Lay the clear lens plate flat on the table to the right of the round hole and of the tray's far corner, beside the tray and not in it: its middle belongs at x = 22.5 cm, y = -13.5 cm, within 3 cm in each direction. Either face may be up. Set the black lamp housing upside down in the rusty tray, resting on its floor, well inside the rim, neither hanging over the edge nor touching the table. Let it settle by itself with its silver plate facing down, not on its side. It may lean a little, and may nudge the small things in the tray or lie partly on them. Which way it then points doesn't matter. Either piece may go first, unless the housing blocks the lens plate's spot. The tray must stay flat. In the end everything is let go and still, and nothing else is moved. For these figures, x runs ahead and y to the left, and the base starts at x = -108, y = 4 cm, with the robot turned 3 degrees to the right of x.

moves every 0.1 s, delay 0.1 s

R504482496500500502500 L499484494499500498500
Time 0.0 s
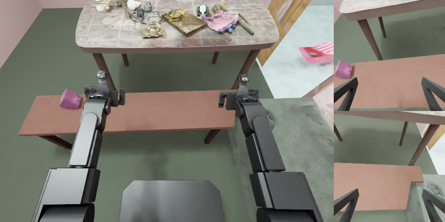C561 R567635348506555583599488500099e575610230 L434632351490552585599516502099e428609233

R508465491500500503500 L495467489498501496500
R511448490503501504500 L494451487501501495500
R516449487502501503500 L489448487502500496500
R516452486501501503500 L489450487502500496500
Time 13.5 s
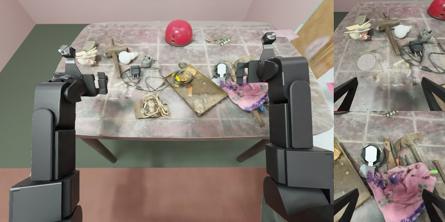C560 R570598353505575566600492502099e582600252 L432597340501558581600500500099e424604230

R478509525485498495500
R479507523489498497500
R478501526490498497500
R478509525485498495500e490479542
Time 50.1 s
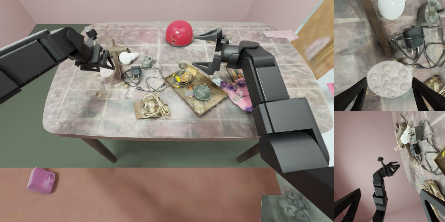C560 R520588364405514529506596473092e581589274 L439609363536589529593467485069e389547281

R493499498 L523489496507504491500e498513490
R492499498 L529485500510504488500
R493499498 L524486499507504490500
R493499498 L526486498507504490500
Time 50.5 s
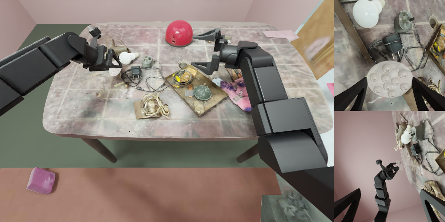C560 R519588364405514529506596473092e581589274 L447607362548581534588458477069e389552278

R493499498 L533484501510504487500
R494499498 L528488498507504491500
R493499497 L529489497507505491500
R493500498 L532483500510505488500
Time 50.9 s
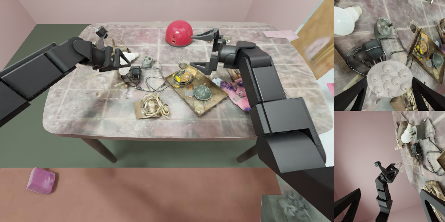C560 R518588364405514529506596473092e580589275 L457604362560569540580449468069e390556277

R493500498 L525487499507503490500
R492500497 L529489497507504490500e508516497
R493500498 L532484499510504487500
R494500497 L525487500507503490500
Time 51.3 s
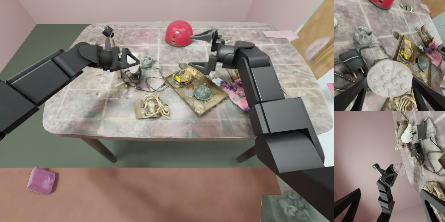C560 R516588364405514529506596474092e579590275 L469600362572553544569441458069e393560276

R493500497 L525490499506503491500
R492500497 L526485502510503488500
R493500497 L519491501506502492500
R493500497 L523494500506503492500
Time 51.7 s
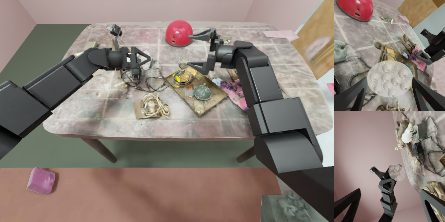C560 R515588364405513529506596474092e578590275 L480597361581538544558437449069e398566277

R493501497 L526488501510503489500
R493501497 L519493502506502492500
R493501497 L522495500505503492500
R494501498 L518491503507502491500e517513502
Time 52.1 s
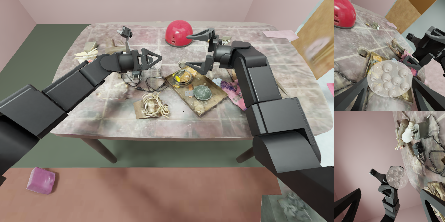C560 R514588364405513529506596474092e578590275 L490593360587523543547436439069e404571278

R494501497 L518494504506501492500e518513502
R494501497 L513495502503500494500
R495501497 L507495502503501496500
R495501497 L506493502504501496500
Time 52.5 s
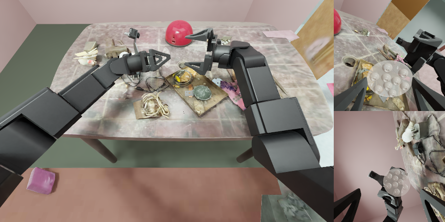C560 R513588364405513529506596474092e577590275 L497592360590511542539436434069e409575279

R495501497 L506496504503500497500
R496500498 L509493502503501496500
R497500498 L507493503503500496500
R497500498 L504494504503500497500
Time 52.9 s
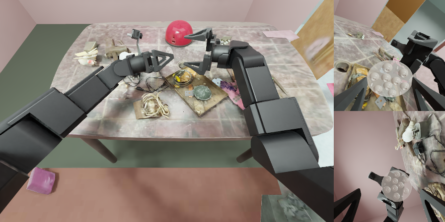C560 R512588363405514529506596474092e577590275 L500591360591505541535437431069e412576280

R497500498 L504494503503500498500
R497500498 L504494503503500498500
R497501498 L503493503502500498500
R498501498 L500495504
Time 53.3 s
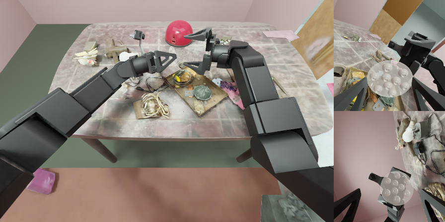C560 R511587363405514529506596474092e576590275 L503591360592502540532437429069e414576281

R499501499 L498494504
R500502499 L497494504
R500502499 L497493503
R500502499 L497493503
R500502499 L497493503
R500502499 L497493503
R500502499 L497493503
R500502499 L497493503
R500501499 L497493503
L498494502
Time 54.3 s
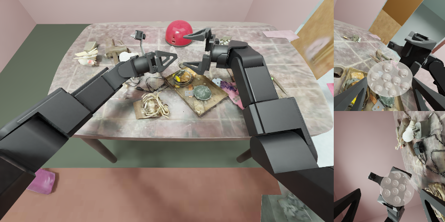C560 R511588363405514528506596474092e576590275 L503591360591501541532437429069e414577281

L499497501
L499497501
L499498500
L499498500
L500498500
L500497500
L500497500
L500498500
L500498500
L500498500
hold
R492502498
R485504497500499501500 L500498500
R481504496 L500498500
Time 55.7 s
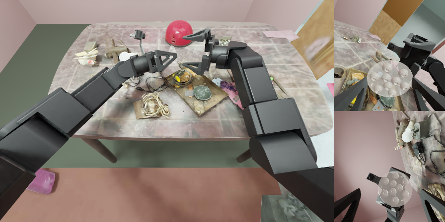C560 R509589363405514528506596474092e575591275 L502591361591501541532437429069e414577281

R489503498 L500498500
R494503500
R495505500
R492505498
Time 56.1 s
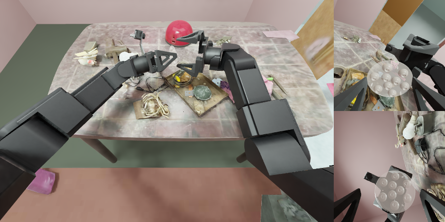C560 R505589362405513528506597475092e572591275 L502591361591501541532437429069e414577281

R491505498
R492504499
R493503499
R494503499
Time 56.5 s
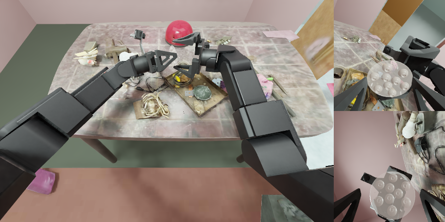C560 R502590361405513528506596474092e571592275 L503590361591501541532437429069e414577281

R497503499
R499502500
R500502501
R500502501
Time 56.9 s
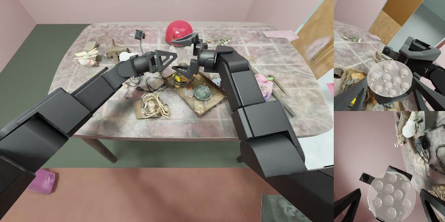C560 R501591361405513527506596474092e570592274 L503590361591501541532437429069e414577281

hold
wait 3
R500499500499500500467
R500499500499500500467
R500498501500500500480
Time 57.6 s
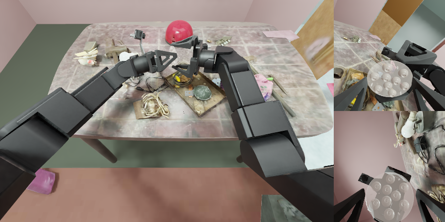C560 R501591361405513527506596474074e570592274 L503590361591501541532437429069e414577281

R500498501500500500491
R500498500500500500491
R500498500500500500491
R500498500
R500498500
R500498500
R500498501
hold
hold
R500498500
R500498500
R500498500
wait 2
L500499500500500500530
L500499500500500500530
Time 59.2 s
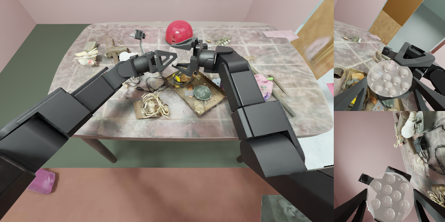C560 R501591361405514527506596473069e570592274 L503590361591501541532437429079e414577281

R500498501 L500500500500500500519
R500498501
hold
L499502500
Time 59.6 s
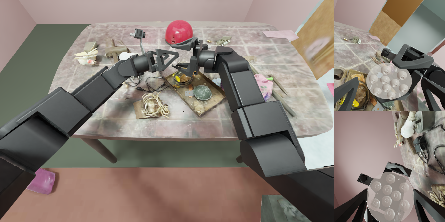C560 R501591361405514527506596473069e570592274 L503590361591501541532438429097e413576280

L499502500
R506499500 L486502494
R512499501 L472501487
R518499502 L462501483
R516499503 L469508487
R520501507502502495490 L474508485499499504500
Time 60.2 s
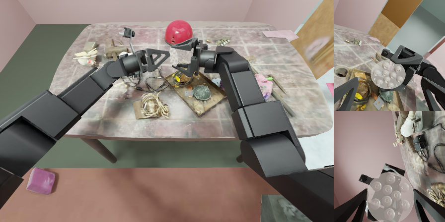C560 R502592361405514526507596473069e572592275 L491588358591501542534439428097e406575276

R522502510503502492490 L472504483500498505500
R525501512504502489490 L469502478500497506500
R519498510503501492490 L472506485499497505500
R514499510503501492490 L476505483500498506500
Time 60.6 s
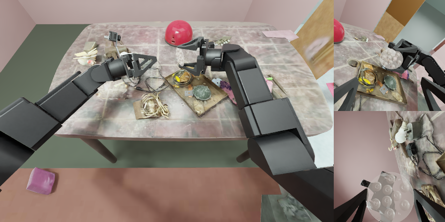C560 R509593363407522529515596476069e576590276 L480589353589507545540441430097e397572269

R512503511503502489490 L473504483501496508500
R514504512504502488490 L469504476501496509500e475493468
R513500510503501492490 L472505483500497507500e481494475
R513501510503502491490 L475503484500497506500
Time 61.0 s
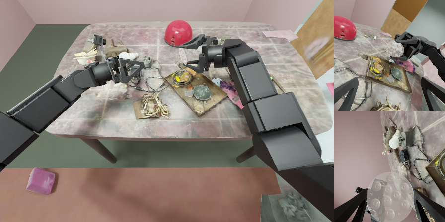C560 R511594366410532530527594479069e578587279 L469589347585514551550447431097e388569260

R514503512503502488490 L473504482500496508500
R515502512504501488490 L469504477500496509500
R514499511503502491490 L474506483500497508500
R514501510503502491490 L477504484500497507500
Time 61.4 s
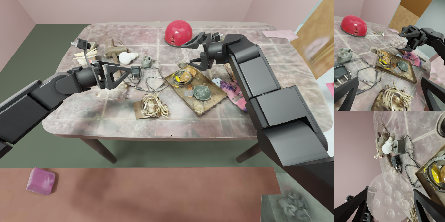C560 R514596369416543533539590483069e580584281 L459589342580523555559454433097e381563252

R513504511504502489490 L473503483500496508500
R516503513504502488490 L468506477500496509500
R514499511503502491490 L472504484500496507500
R514500510503502491490 L475504484499497507500
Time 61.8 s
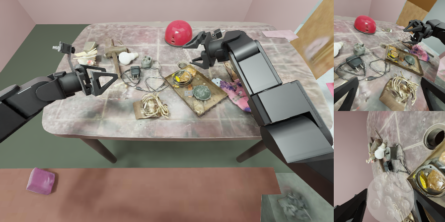C560 R517598372422552536550585486069e582582283 L448590337574529561567461437097e374556244

R515503511503502489490 L473504482500496508500
R516503512503502488490 L467506478500495510500e485475474
R514500511503501491490 L473505484499497508500e490481480
R516501513504502488490 L491503491499499503500
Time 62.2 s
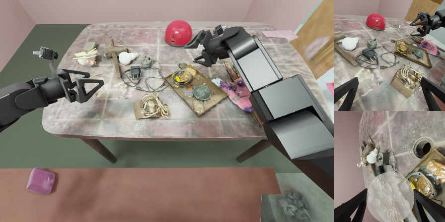C560 R519600375430560539561579488069e583578286 L437590332567536565575470441097e370549238

R521505516505503483490 L500503496
R522505518505502481490 L502503496
R523504519506503481490e501486511 L501504497
R522505518506503481490e499488510 L500505497
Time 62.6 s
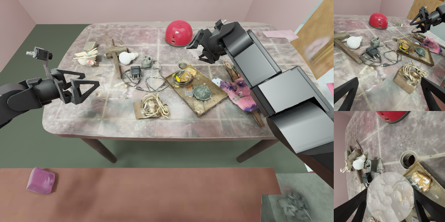C560 R526603381448572546579561492069e583574290 L437590331567536565575470440097e369547236

R519507516505503482490 L500504497
R518507517504502481490 L500504497
R519504518505502482490 L500504497
R519503519506503482490 L500503498
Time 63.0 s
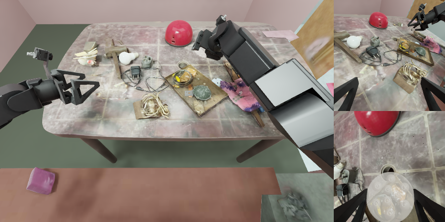C560 R533607387470579553592539493069e582570294 L437590331567536565575470440097e369547236

R517506516505503482490 L500503498
R514507515504502482490 L500502498
R514506516505502482490 L500502498
R515513517505502482490 L500502498
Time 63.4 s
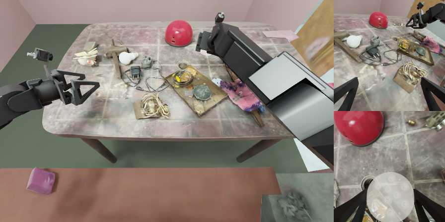C560 R540610393493579560599515492069e579566298 L437590331567537565575470440097e369547236

R515522516504502483490
R510530508501502490490
R506529502499502496490
R506524500
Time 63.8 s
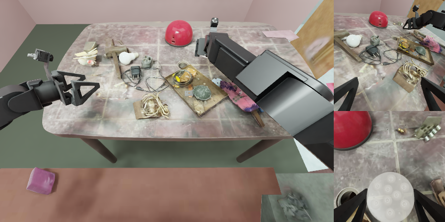C560 R543618398506576565600500490069e573565300 L437591331567537565575470441097e369547236

R505521499
R504518498
R502516497
R501514497
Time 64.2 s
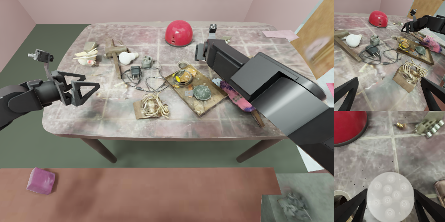C560 R544624398507576565600498490069e570565301 L437591331567537565575470441097e369547236

R501513497
R501513497
R501512497
R502512497
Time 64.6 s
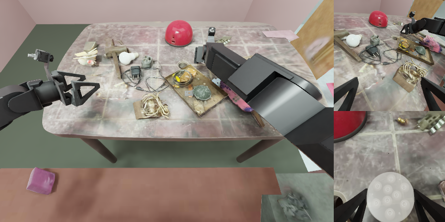C560 R544627398508576565600498491069e569565301 L437591331567537565575470441097e369547236

R501509497
R502507497
R501504498
R500504498
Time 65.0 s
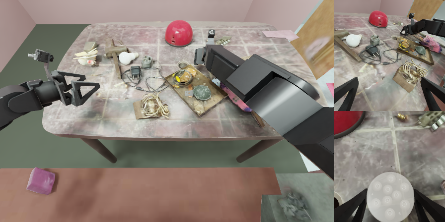C560 R544629398508576564600498490069e568565301 L437591331567537565575470441097e369547236

R500503498
R500502498
R500502498
R500502498
R500502498
R500502498
R501503498
R501503498
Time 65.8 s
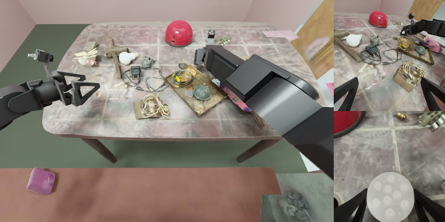C560 R544629398508576564599498490069e568565301 L437591331567537565575470441097e369547236

R501503498
R500502498
R500502498499500501517
R500502498499500501517
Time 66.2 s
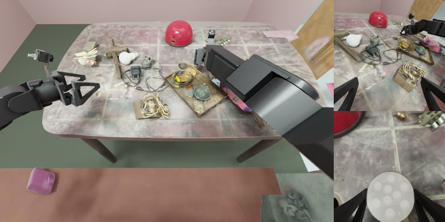C560 R544629398508576564600498490072e568565301 L437591331567537565575470441097e369547236

R501502499500501501513
R501502499
R500502498
R500502498
